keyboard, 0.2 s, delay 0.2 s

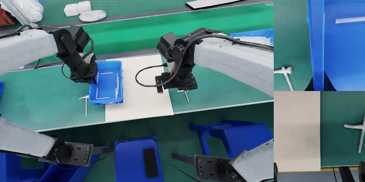R 126 472 218, 1 100 -3, 100 -1 10, 98. L -218 480 270, 12 99 -3, 99 -12 8, 4. Camera 556, -4 91 42, 100 5 0

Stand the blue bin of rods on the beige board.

R> d18 f1 w15 L> d12 f10 s1 x4
